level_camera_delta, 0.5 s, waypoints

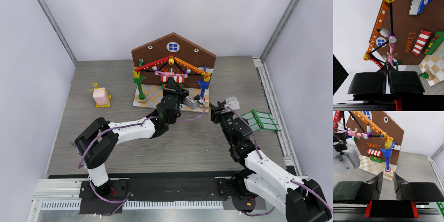R 194 768 476, -26 0 97, 97 -1 26, 30. L 6 702 561, 24 -2 97, 2 100 1, 0. Camera 966, -2 87 50, 100 2 0

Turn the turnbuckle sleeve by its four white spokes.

R500500500500500500499 L501509505498500502500
